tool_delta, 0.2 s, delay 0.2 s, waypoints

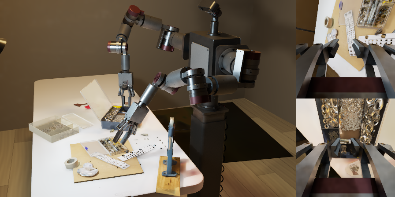R -131 759 1985, 1 100 -1, -98 1 20, 27. L -135 751 1475, -53 84 -13, 64 50 59, 37. Camera 870, 0 34 94, 100 0 0

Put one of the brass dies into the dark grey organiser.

R479511515500502497473 L517524490489486477505
